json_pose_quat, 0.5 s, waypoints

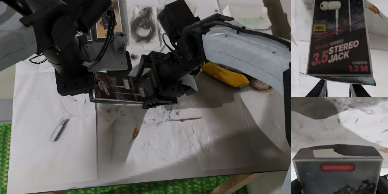R 301 -42 56, -13 55 -83, -98 -20 2, 70. L 277 80 153, 6 -14 -99, -98 -19 -3, 26. Camera 5 -2 713, 39 -6 -92, -3 -100 5
{"right": {"position": [0.301, -0.042, 0.056], "rotation": [0.180, -0.740, 0.605, 0.235], "gripper": 0.070}, "left": {"position": [0.277, 0.080, 0.153], "rotation": [0.033, 0.768, -0.636, 0.066], "gripper": 0.026}}

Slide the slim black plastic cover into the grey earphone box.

{"right": {"rotation": [0.180, -0.739, 0.605, 0.235], "gripper": 0.066}, "left": {"position": [0.264, 0.114, 0.148], "rotation": [0.025, 0.808, -0.581, 0.096], "gripper": 0.027}}
